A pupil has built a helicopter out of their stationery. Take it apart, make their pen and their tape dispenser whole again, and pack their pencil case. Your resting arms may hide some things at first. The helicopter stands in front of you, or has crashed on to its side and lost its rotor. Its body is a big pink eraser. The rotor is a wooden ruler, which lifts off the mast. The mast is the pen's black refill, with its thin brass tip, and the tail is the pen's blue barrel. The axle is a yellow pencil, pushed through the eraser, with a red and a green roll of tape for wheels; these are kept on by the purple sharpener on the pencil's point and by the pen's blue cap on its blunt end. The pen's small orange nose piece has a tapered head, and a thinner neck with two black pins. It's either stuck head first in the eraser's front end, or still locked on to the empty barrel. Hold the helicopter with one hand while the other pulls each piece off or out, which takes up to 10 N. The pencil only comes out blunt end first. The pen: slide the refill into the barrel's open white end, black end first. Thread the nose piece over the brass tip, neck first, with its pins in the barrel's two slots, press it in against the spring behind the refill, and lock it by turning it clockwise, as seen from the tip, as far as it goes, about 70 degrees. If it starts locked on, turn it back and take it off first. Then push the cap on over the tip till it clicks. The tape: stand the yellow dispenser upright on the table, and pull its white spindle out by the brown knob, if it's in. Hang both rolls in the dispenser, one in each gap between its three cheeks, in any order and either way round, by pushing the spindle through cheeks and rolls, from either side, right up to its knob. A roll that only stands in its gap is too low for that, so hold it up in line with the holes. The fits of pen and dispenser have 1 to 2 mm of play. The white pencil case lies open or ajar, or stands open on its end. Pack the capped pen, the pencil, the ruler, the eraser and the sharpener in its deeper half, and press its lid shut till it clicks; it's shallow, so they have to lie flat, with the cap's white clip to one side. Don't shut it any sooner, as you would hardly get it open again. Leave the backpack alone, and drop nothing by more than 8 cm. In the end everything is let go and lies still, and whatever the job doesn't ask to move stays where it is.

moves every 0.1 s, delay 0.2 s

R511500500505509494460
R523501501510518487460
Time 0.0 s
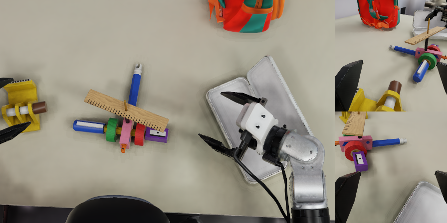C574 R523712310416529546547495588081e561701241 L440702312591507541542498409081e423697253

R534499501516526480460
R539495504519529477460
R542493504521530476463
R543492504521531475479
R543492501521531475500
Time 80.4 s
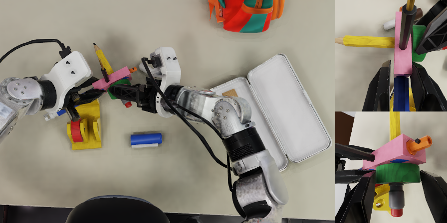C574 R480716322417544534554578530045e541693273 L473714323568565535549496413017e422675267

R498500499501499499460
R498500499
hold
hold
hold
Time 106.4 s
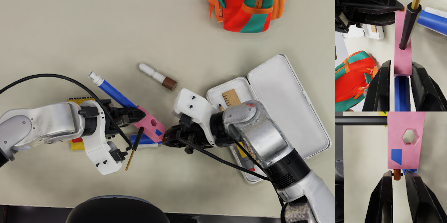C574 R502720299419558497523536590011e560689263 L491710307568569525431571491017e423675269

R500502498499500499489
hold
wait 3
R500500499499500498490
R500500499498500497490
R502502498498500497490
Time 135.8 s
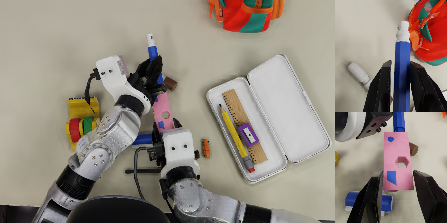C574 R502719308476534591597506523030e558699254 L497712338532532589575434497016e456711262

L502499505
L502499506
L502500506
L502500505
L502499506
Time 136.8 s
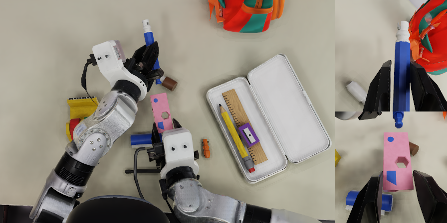C574 R502720308476534591597506523030e558699254 L496710344532532589575434497016e456708266

L504499498
L504499499
L503499499
L502500499
hold
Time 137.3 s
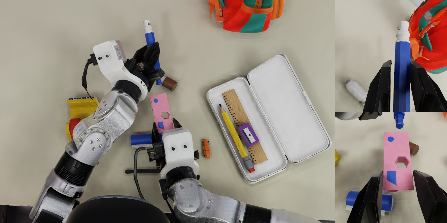C574 R502720308476534591597506523030e558699254 L496710343533532589575434496016e456708266

hold
hold
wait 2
R521498505496497497490
R542496510493494495490
R563494515489491493490
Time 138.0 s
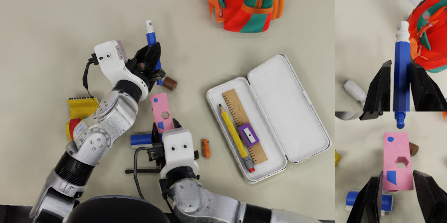C574 R502720308476534591597506524030e559696253 L497710343534532589575434495016e456708266

R564491517488489495490
R563490518488491495490
R558491518489492496490
R541502513492495497490
R530511509495497498490
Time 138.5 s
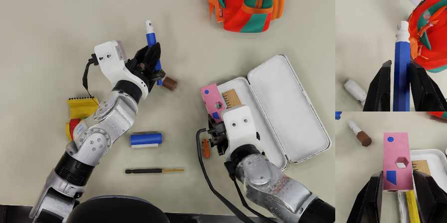C574 R529718313469551580593501536030e573675248 L497710343534532589575434495016e456708266

R515510506
R511505504
R507500503
R506499503
R506499503
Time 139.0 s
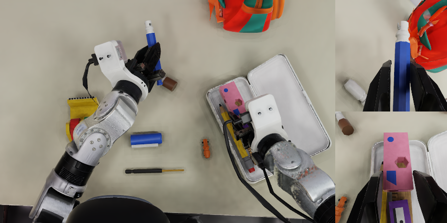C574 R537721314465557575591503541030e574671246 L497710343534532589575434495016e456708266

R506499503
R505499503
R504499502
R502499502
R501498501
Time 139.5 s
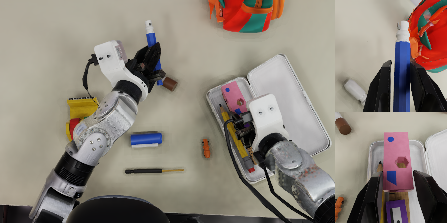C574 R538721315466557575592502540030e574671246 L497710343534532589575434495016e456708266

hold
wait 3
R498505499
R497509499501499500490
R497510499
R499511499
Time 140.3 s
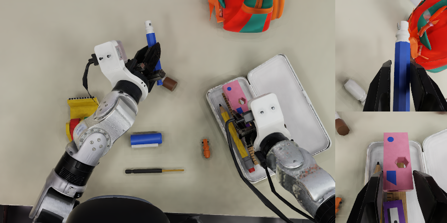C574 R538721315466556575592501540030e574671246 L497710343534532589575434495016e456708266

R500510499
R500511499
R500510499
R499509499
R499507498500500500514
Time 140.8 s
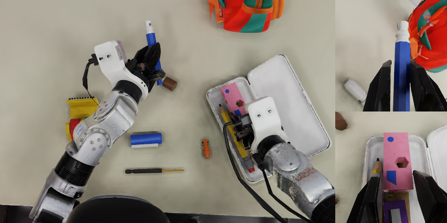C574 R538724315466556576592501540030e573674247 L497710343534532589575434495016e456708266

R499505498500500500508
R499503498500500500506
R499503498
R499503498
R499503498
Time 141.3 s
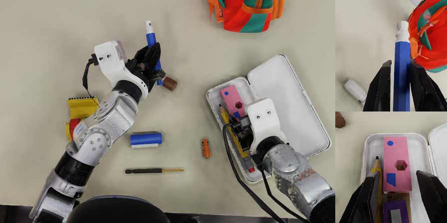C574 R538726315466555576592500540038e573675247 L497710343534532589575434495016e456708266

R499503498
R499502499
hold
hold
hold
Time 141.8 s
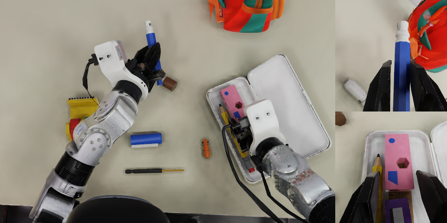C574 R538726315466555576591501540038e573674247 L497710343534532589575434495016e456708266

hold
R502487494499498500500
R503474488499497500500
R487470483499484500500
R468474482499472501500
R457485480499463500500
R457491478500460499500
R461502471499460499485
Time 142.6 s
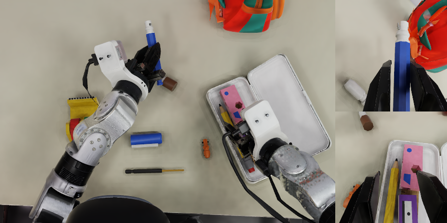C574 R532717310451556567581501559038e574668245 L497710343534532589575434495016e456708266

R466509466499460498485
R473516461499461497492
R476517461500460498500
R481517465500464498500
R483516469501468499500
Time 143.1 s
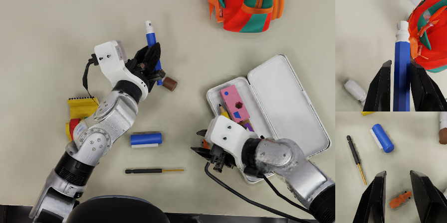C574 R515719296422556526532501595024e573672250 L497710343534532589575434495016e456708266

R483516480501479499500
R482516489500488499500
R489510496500496499500
R496505499e498507500
hold
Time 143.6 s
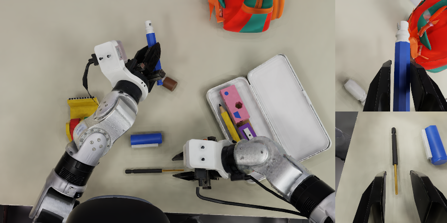C574 R506726286418557497496500600024e570678255 L497710343534532589575434495016e456708266

hold
R499497500
R499498499
R499498499
hold
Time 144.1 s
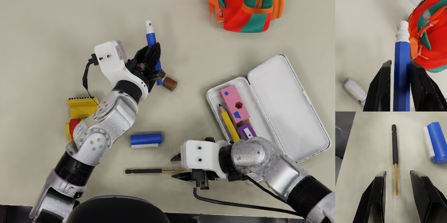C574 R506727287418558497497500600024e569680255 L497710343534532589575434495016e456708266

hold
hold
hold
R493506499
R485512499
R482515498499499500500
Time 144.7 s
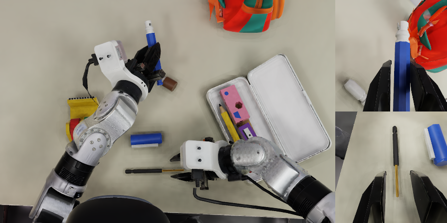C574 R506726286418557497496500600024e569680255 L497710343534532589575434495016e456708266

R486516499
R492511501
R495507501
R498504501501500499476
R499503500501500499476
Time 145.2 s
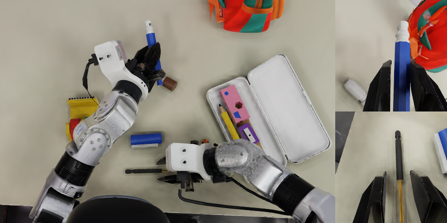C574 R499731286417556495496502600024e566685257 L497710343534532589575434495016e456708266

R500503499500500499488
R501503499500500499494
R501503499500499499494
R501503499500499499494
R501503499
R501503499
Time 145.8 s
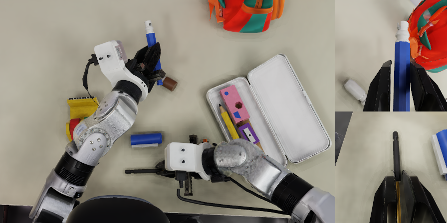C574 R499731286417556496496501600006e566685258 L497710343534532589575434495016e456708266

R501502499
R501502499
R501502499
R500502500
R500502500
hold
R501502499
R501502499
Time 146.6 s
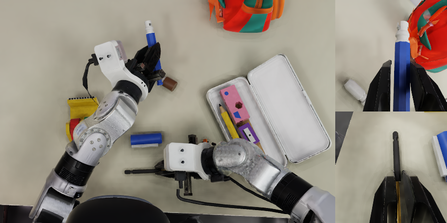C574 R499731286417556496495500600006e566685258 L497710343534532589575434495016e455708266

R501502499
R501502499
R501502499
R502488499502500500494 L497497498501505503490
R503475499505499500494 L494495495502510505490
R509468498518495502494 L493494478504520510490
R509463500531490506494 L495494462505527513490
R511464502541486508494 L495496451506532516490
R512466504543484508494 L498496447507535516490
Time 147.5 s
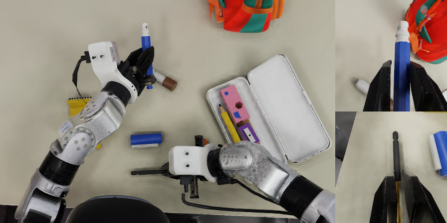C574 R503726285420560500493491599006e569681255 L493709340543533584580442482016e448706266

R511469513544483508494 L496500447507535516490
R510472521544483507494 L494504447507535516490
R507478528543484507494 L492510450506534517490
R506482529542485506494 L489515453507533518490
R505485530542485506494 L489519456507531517490
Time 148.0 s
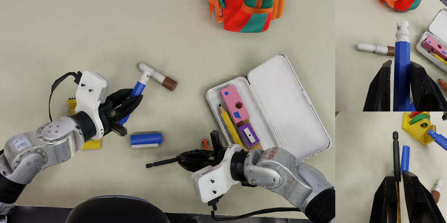C574 R509717291415550517477435573006e572676249 L489710317571540558570466437016e428699259

R507485531542486505494 L488520460507529516490
R506487528538487504494 L489515469507524513490
R506489524534489503494e484516517 L490513475506520511490
R499493514524492502494e488514510 L493507487504511506490
R493495506516494501494 L495503497503504503490
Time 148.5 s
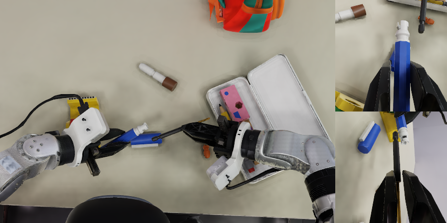C574 R511713304409532525472406519006e567684255 L485718298580554527540486409016e419691253

R494494501508497501494 L496500503
R495493499504498502494 L495500504
R498492499502499503494 L495500504
R498492499501499503494 L495500504
R498492499 L496499504
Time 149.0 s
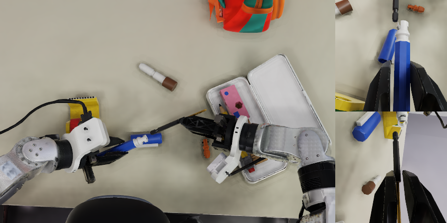C574 R509713307408529525470404500006e564688258 L484720295580556522533490406016e418689252

R498492499 L497499504
R498493499 L498499503
R499494499
R500497500
R500498500
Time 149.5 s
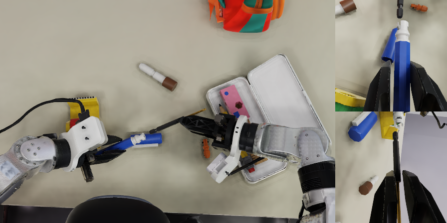C574 R509712307407527525472404500006e564688258 L483720296580556524534491407016e418689252

hold
hold
hold
R498500500500499499494
R495500498500498500494
R494501497
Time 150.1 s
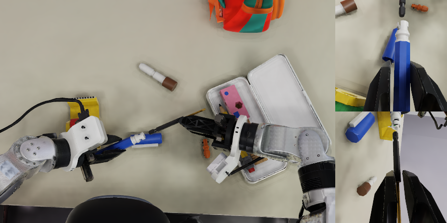C574 R509711307407526524473404499006e564688258 L483719296579556524534491407016e418689252

R495502497
R497502498
R498503498
R499502498
R499502499
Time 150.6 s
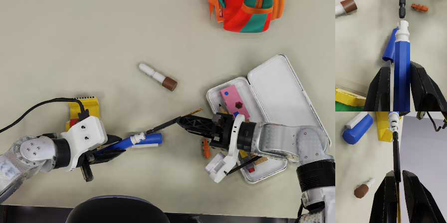C574 R508711306406526523473404498006e564688258 L483719296579556524534491407016e418689252

R499502499
R499502499
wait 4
R499501499
R498502499499500500494
R497502499
R496501498
R495500498
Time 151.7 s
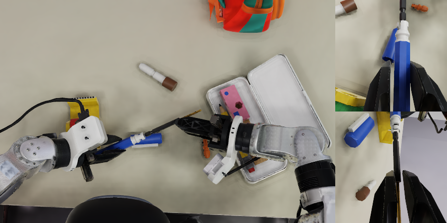C574 R507712306406527522473404499006e564688258 L483719296579556524534491407016e418689252

R494500498
R496500498
hold
hold
hold
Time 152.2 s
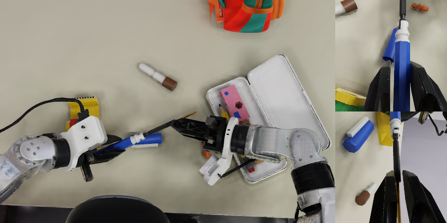C574 R505712305406526522473404499006e563689258 L483720297579556524535491407016e418689252

hold
R494501497
R487503495
R482505493
R480505492
R481505492
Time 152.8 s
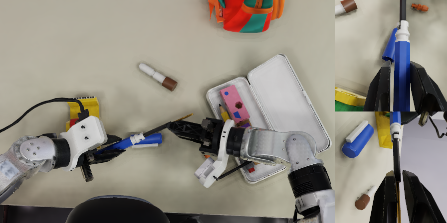C574 R503713304406526523473404500006e563691257 L483720296579556524535491407016e418689252

R481505492
R487503495
R493502498
R498501499
R499500499
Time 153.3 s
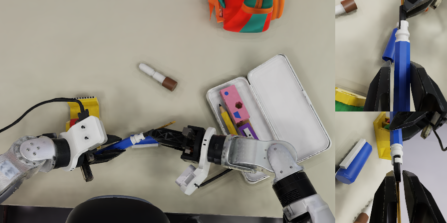C574 R496715302406526523473404500006e561694255 L483719297579556524534491407016e418689252

hold
hold
R500500500500500500514
R500500500500500500512
R500500500500500500509
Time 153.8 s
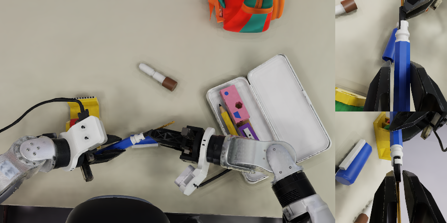C574 R495715301406526523473404500007e561694255 L483719297579556524534491407016e418689252

hold
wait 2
R511497493498502501500
R522495487496504503500
R527491488488514509510
R523487494483522515510
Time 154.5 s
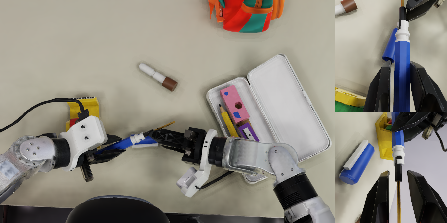C574 R498716300407527523473404502017e562694253 L483719296579556524534491407016e418689252

R522486499478528519506
R524486504478529519500
R526487505477530519500
R526488504477530519500
R526489503476530519500
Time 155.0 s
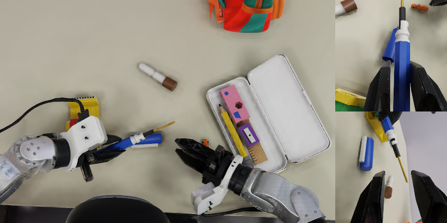C574 R509713296415517549501406535026e568693236 L483719296579556524534491407016e418689252

R526490502476529519500
R526493501476529518500
R526495499476529518500
R524501495476529518500
R521506491475529518500
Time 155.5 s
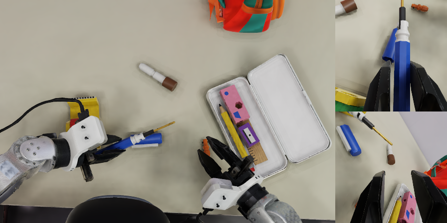C574 R521711296439519577547430555026e569689221 L483719296579556524534491407016e418689252

R512513488475530518500
R503519485474529518500
R495524483473529518500
R491527481472527518500
R490527481474524516500
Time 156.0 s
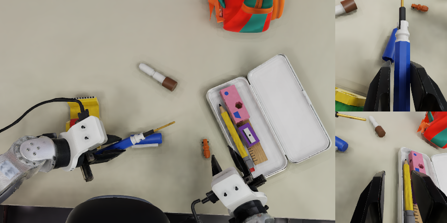C574 R527714293470534589585468541026e566690215 L483719296579556524534491407016e418689252

R488525481475521516500
R489522492483515512500
R490520502489507507500
R496516503494503501500e497507511
R499511499496501500500e501501506
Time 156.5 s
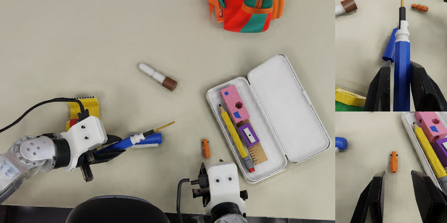C574 R524722290488554583599499515026e563698222 L483719297579556524534491407016e418689252

R499505496
R499502497
R499502497
R499502497
R500502498
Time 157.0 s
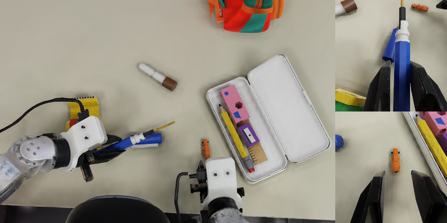C574 R523725291489557581599500514026e562699225 L483719297579556524534491407016e418689252

hold
hold
hold
hold
R499506508
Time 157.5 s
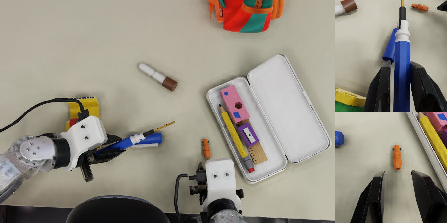C574 R523726290489558581599501514026e562699225 L483719297579556524534491407016e418689252

R498512515
R497513518
R498512515499501499500
R498508511
R499506507
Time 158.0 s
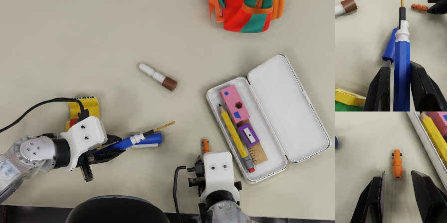C574 R523729294489558581599500514026e561701228 L483719297579556524534491407016e418689252

R500504504
R499502503
R499502501500499500473
R499501500499499500473
R498502499499499500485
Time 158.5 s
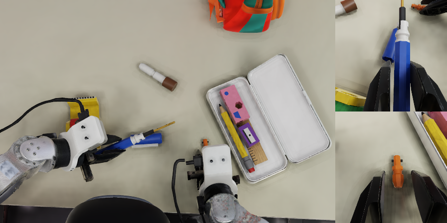C574 R523731297490558581599500513020e560703230 L483719297579556524534491407016e418689252

R499502499499499500490
R499501499499500500490
R499501499499500500490
hold
hold
hold
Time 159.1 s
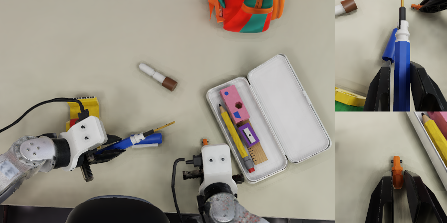C574 R522731297490558581599499513011e560703230 L483719297579556524534491407016e418689251

hold
R499489501501498499490 L497500498508503504490
R499476502502496498490 L493500497517506508490
R498475510509486492490 L490500496525509511490
R497478519516479488490 L490499496528511511490
R497488525520473484490 L491498497526510510490
R496491529522472483490 L493497498523509509490
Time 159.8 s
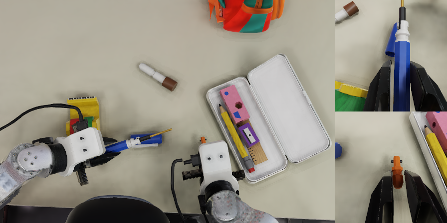C574 R521726298484557581597493524011e562700233 L481720295576557529528511405016e416687248

R495492530523471483490 L496497499514506505490
R494492530523470482490 L499498500507503502490
R493488526523469482490 L499499500
R492485521523469482490 L498501500
R493481507523469482490 L498501499
